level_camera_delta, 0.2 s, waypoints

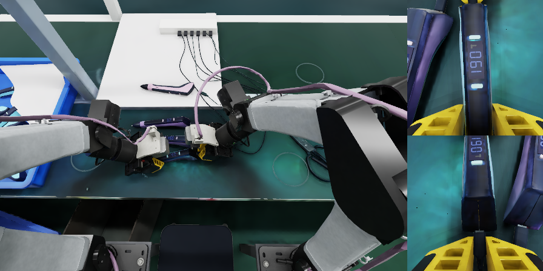R -6 543 221, -62 78 -12, -17 2 99, 10. L -129 542 199, 63 77 9, 16 -2 -99, 23. Camera 563, 0 89 45, 100 0 0

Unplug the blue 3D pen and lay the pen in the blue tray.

R512497495500503495490 L493496493499498505477
